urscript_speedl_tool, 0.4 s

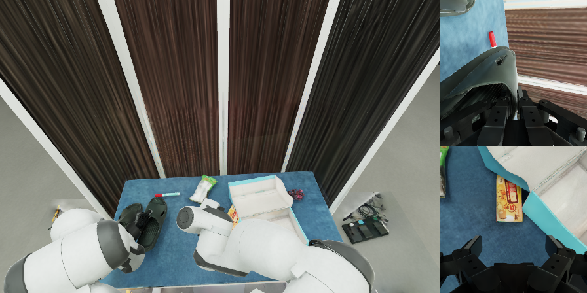R -24 973 435, 31 90 32, 87 -13 -47, 85. L -360 1010 512, 33 35 88, 7 -94 34, 7. Camera 1154, -1 73 69, 100 2 0

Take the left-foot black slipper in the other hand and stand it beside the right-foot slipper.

speedl(in_tool([-0.021, -0.006, 0.048, 0.00, 0.00, 0.00]), a=5) # right
rq_move(0) # right
speedl(in_tool([0.012, -0.052, 0.016, -0.01, 0.01, 0.00]), a=5) # left
rq_move(255) # left
